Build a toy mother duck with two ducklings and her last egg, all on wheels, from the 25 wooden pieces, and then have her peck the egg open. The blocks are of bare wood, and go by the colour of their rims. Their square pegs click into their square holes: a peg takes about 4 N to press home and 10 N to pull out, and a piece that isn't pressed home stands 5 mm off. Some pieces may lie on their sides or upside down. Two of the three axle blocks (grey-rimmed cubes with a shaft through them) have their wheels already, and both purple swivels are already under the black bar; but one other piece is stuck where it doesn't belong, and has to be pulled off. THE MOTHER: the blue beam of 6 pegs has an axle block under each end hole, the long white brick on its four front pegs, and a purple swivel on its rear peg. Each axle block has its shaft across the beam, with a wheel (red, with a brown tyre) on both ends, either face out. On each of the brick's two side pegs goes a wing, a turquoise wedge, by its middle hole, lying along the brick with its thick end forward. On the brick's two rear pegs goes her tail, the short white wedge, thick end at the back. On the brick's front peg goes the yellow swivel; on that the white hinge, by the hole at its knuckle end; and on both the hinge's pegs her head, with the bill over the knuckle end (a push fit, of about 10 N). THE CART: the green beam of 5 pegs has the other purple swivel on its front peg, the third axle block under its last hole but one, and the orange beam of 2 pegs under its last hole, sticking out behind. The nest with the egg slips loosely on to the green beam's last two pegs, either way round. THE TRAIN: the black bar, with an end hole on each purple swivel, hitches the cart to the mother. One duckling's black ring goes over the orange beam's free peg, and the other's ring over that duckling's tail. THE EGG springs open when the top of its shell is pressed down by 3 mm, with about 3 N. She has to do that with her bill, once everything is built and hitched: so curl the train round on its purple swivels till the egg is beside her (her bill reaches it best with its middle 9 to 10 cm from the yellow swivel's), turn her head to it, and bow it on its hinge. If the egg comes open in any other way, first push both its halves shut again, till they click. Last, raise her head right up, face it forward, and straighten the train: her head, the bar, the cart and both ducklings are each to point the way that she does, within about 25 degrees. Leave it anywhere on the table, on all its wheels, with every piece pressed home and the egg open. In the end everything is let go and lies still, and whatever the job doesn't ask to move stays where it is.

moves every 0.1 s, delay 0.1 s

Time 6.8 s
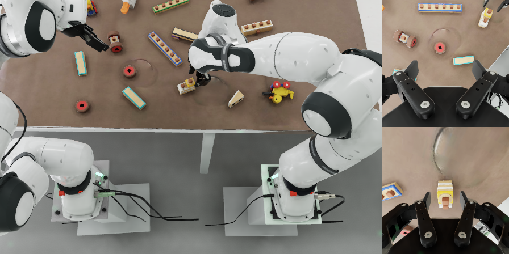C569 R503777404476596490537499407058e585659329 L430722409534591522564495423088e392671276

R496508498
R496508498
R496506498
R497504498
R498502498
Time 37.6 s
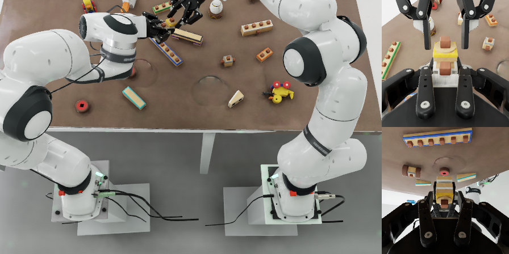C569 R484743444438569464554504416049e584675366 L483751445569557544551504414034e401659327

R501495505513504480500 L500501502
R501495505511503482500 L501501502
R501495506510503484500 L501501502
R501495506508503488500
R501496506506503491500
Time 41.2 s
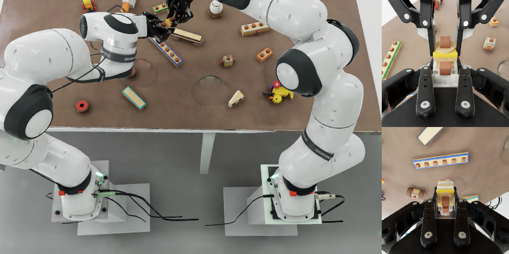C569 R483744445462591482551505414031e578672359 L483752446569557544552504415034e402659328

R500499499500500500469
R500499499500500500469
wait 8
R500497500 L499503499
R501495501 L498506498499500501490
R501494502 L496508498
R502492503501500500490 L495511497
R502491503 L494514497498500502490
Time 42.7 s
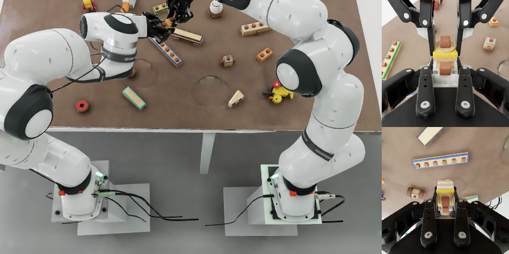C569 R483744444462591482551505414031e578671359 L483752446569557544552504414034e402659328

R502490504501501501490 L493517496498500503490
R503489505 L492520495497500503490
R504488506 L491523495497499504490
R504488506 L490526494497499504490
R505487507502501501490 L489528494496499504490
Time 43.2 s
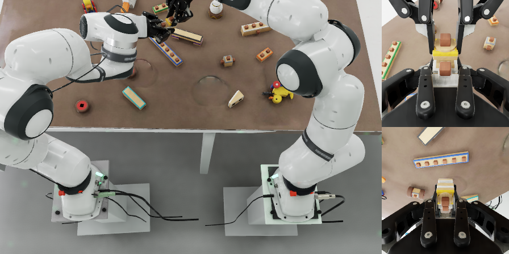C569 R483743444462591483551506414031e578671358 L483752446569557544551504414034e402659328

R506486508 L488529493496499505490
R507484510 L487531493496499505490
R508484511 L485532493496499505490
R509483512502502501490 L484534492496499506490
R510481513502502502490 L483536492496499506490
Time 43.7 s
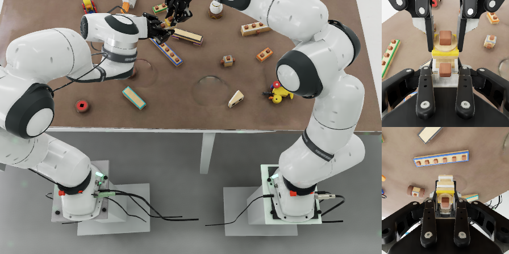C569 R482742444462591483551506414031e578671358 L483754446569558544551504414034e402659328

R510480514503502502490 L482538491495499506490
R511480515503502502490 L482537491495498506490
R512479516503502502490 L481539491495498507490
R513478517503502502490 L480540490495498507490
R513478517503502502490 L480540490495498507490
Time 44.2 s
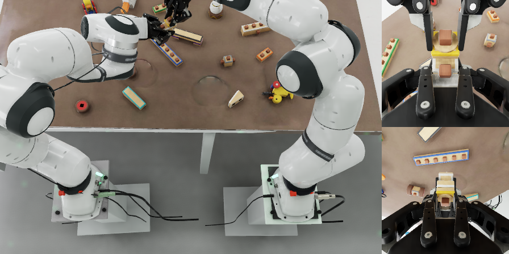C569 R482742443462591483552506415031e578671358 L483755446569558543551503414034e402660329

R514478518503502502490 L480540490495498507490
R514478518503502502490 L480539491495498507490
R514478518503502502490 L480539491495498507490
R514479518503502502490 L480539491495498507490
R514479518503502502490 L480539491495498507490
R514479518503502502490 L480539491495498507490
R514479518503502502490 L480539491495498507490
R514479518503502502490 L480538491495498507490
R512481516503502502490 L482534492496498506490
R511484514502502501490 L485529493497499505490
R509487511 L487524494497499504490
R507489509502501501490 L490519496498499503490
R505492507 L493514497498499503490
R504495505501500500490 L495509498499499502490
R502498502 L498504499499499501490
R500500500 L500500501500500500490
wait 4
R500501500500500500519
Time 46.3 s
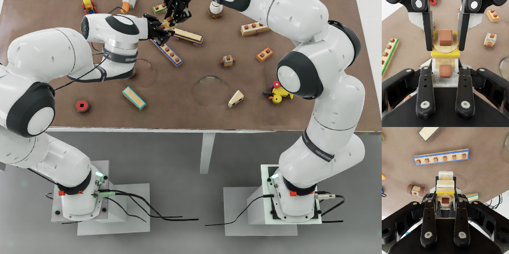C569 R482741443462591484552507415031e578670357 L483755446569559543551504414034e402660329

R500501500500500500519
R500501500500500500519
R500501501500500500515
R500501501
R501502501
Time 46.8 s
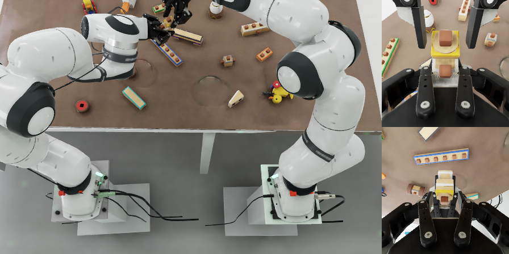C569 R481741443462591484552507415050e578670357 L483755446568559543551504414034e402660329

R501502501
R501502501
R500502502
R500501502
R500501502
R500501502
R500501502499500501500
R501501502498500503500
R501503502495499507500
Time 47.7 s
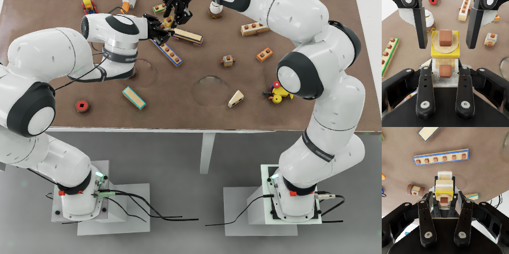C569 R482741443462591484552507415050e578670357 L483755446568559543551504414034e403660329

R500503502493499510500
R499504501490498515500
R499504501488497518500
R499505501486497521500
R499504500485496522500
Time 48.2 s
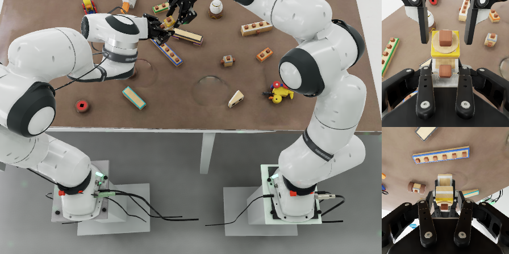C569 R484743444452585478550506413050e580671359 L483755446569559543551504414034e403660329

R498503499485496523500
R497501499485496524500
R495498498489496518500
R495497498490496518500
R494495498489497519500
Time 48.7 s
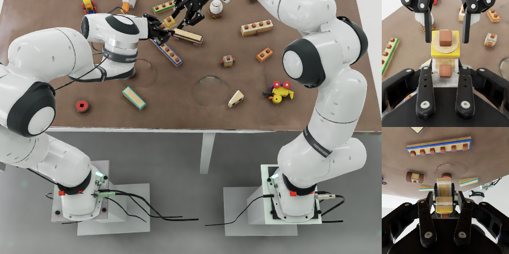C569 R487747446435568466550504413050e585675366 L483755446569559543551503414034e403660329

R493494498489497520500
R496495500489497519500
R496495501491497516500
R495493501493497514500
R493490500496497511500
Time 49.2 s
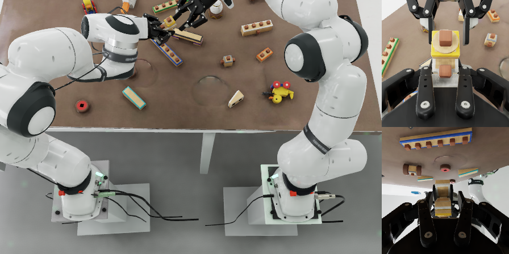C569 R488749446426553459550501413050e587678370 L483755446569559543551503414034e403660329

R491487500498497510500
R491486501498498508500
R491486501499498508500
R492487501499498507500
R494490502499498506500
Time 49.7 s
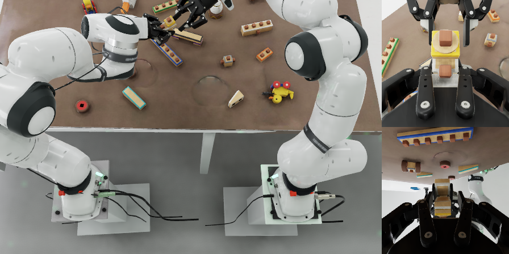C569 R487748445424549457550502414050e588679372 L483755446569559543551503414034e403660329

R497494503499499504500
R498498503
hold
hold
hold
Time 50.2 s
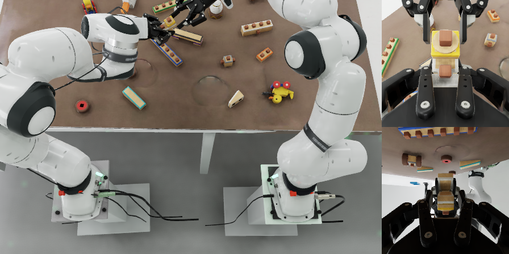C569 R486746446422545456551504414050e588681373 L483755446569559543551503414034e403660329

R500499498
hold
hold
hold
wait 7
R501501499
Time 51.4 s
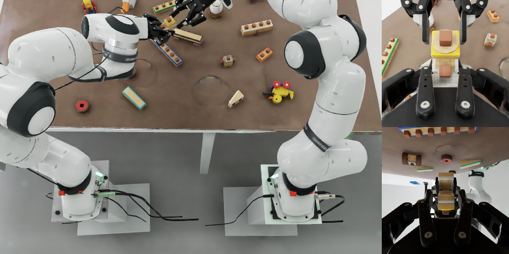C569 R485745446422545456552504414050e588681374 L483755446569559543551503414034e403660329

R501502499
R501502498
R501503498
R500503498
R498504498
R496504498501500500500
R493505497
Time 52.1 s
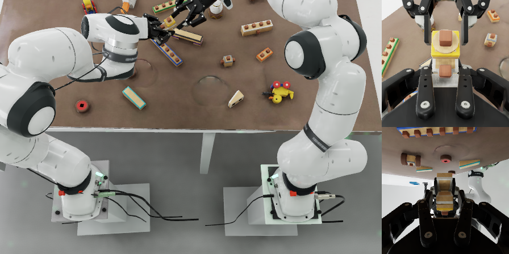C569 R486746445423545455552504414050e588680373 L483755446569559543551503414034e403660329

R492505497502501500500
R491505498
R491505498
R493503499
R495502501
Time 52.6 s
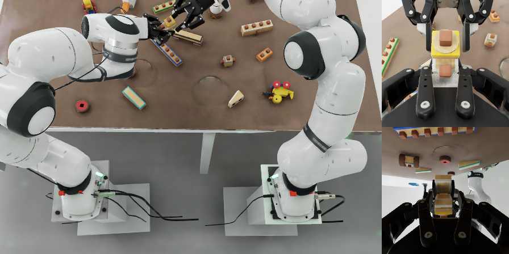C569 R484748444423546455552503415050e587680373 L483755446569559543551503414034e403660329

R496501502
R496500503
R496500503
R496500503
R497500502
R497500500
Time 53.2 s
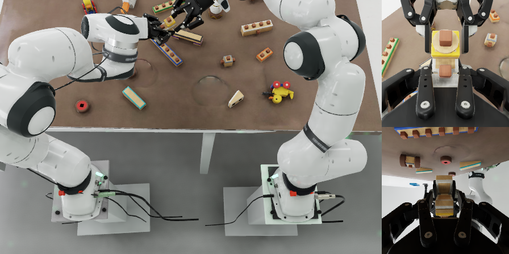C569 R483748444423546456551504414050e587680373 L483755446569559543551503414034e403660329

R498500500501500501460
R499500499501500501460
R500500500500500500460
R500500500500500500464
R501500500500500500468
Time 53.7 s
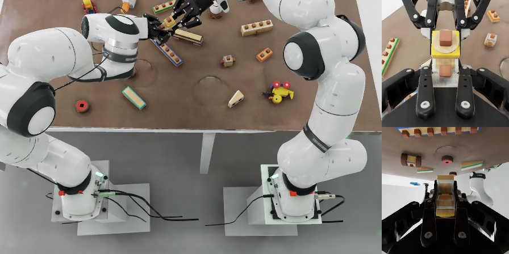C569 R483748444422546457551505414032e587680372 L483755446569559543551503414034e403660329

R501500500500500500468
R501500500500500500468
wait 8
L500500500500500500517
L500500500500500500517
L500500500500500500517
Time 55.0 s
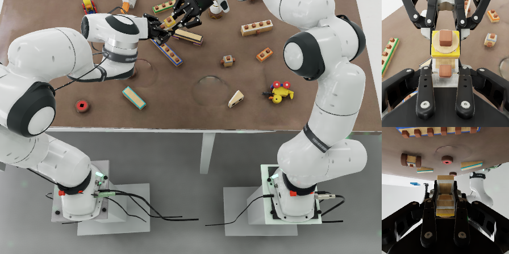C569 R483748444422546457551505414032e587680372 L483755446569558543551503414037e403660329

L500500500500500500509
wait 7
L498497498
L496495497
L491490494
L487484490
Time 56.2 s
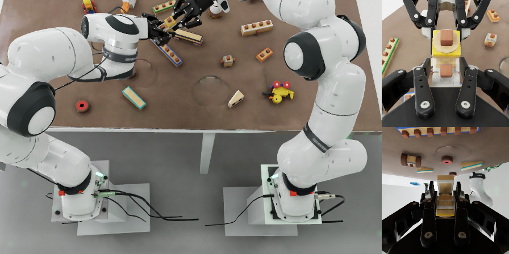C569 R483748444422546457551506414032e587680372 L483755446569559543551504414051e402660329

L485479488498499502500
L484477485497499504500
L488478485495499508500
L491482487495499510500
L494485491494498512500
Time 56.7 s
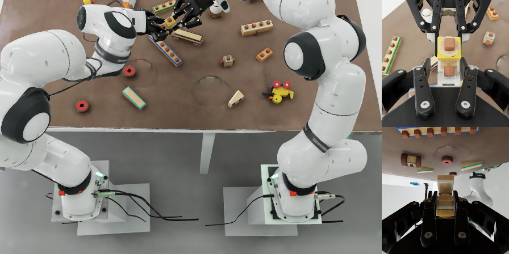C569 R483748444422546457551506414032e587680372 L481750445565564540550503414051e401659325

L497488493493498513500
L498489494493498513500
L500487497493499513500
L501486499493499513500
L502485500493499513500
